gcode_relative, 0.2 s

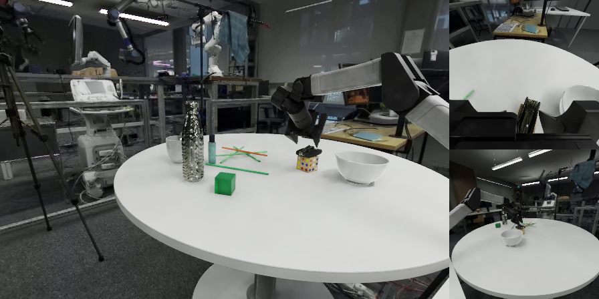R 552 -84 101, 27 -79 -54, -95 -32 -1, 73. Camera 6 623 300, 81 -52 -26, -54 -84 2

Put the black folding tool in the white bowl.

G91 G1 X0.3 Y0.2 Z-3.8 A0.1 B0.1 C0.1 S73.2
